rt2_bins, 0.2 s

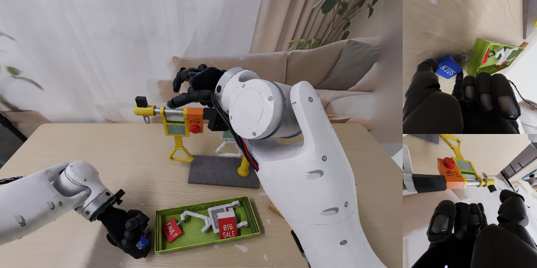R 534 51 361, 8 86 -50, -100 9 0, 44, tips -23 -122 204, -2 -180 209, -4 -123 119, -5 -129 104, 21 -117 96. L 322 174 18, -1 -6 -100, -46 -89 5, 52, tips -31 124 206, -6 184 200, -4 127 108, 4 136 94, 15 128 80. Camera 162 -9 622, 70 1 -72, 0 -100 -1

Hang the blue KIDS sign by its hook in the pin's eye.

0 128 128 128 128 128 128 119 128 128 128 128 128 128 128 128 128 128 128 128 128 128 128 128 130 143 129 128 128 237 128 128 128 128 128 128 128 128 128 128 128 128 128 128 128
